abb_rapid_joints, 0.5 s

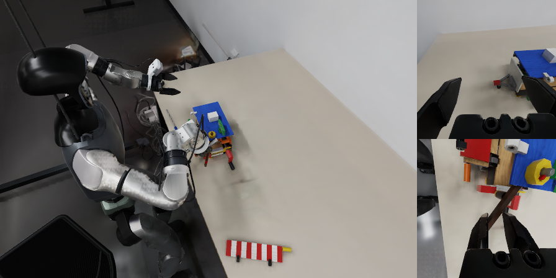R joints -61 -45 55 -24 -12 67 69, 320 -79 108, 38 20 -90, 92 4 39, 17. L joints -7 107 -39 -27 -93 -19 9, 323 233 167, 93 -19 -32, -20 -98 -1, 82. Camera 117 -545 792, 26 58 -77, 92 -40 0
T_ROB_R: MoveAbsJ [-61.4,-45.2,54.8,-23.6,-12.0,67.0,69.4], vmax, fine, tool0;
T_ROB_R: g_MoveTo 17.0;
T_ROB_L: MoveAbsJ [-6.6,107.3,-39.5,-26.7,-93.1,-19.4,9.0], vmax, fine, tool0;
T_ROB_L: g_MoveTo 81.6;

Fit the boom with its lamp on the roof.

T_ROB_R: MoveAbsJ [-61.8,-39.8,56.6,-21.2,-11.4,64.1,69.3], vmax, fine, tool0;
T_ROB_R: g_MoveTo 0.0;
T_ROB_L: g_MoveTo 82.0;
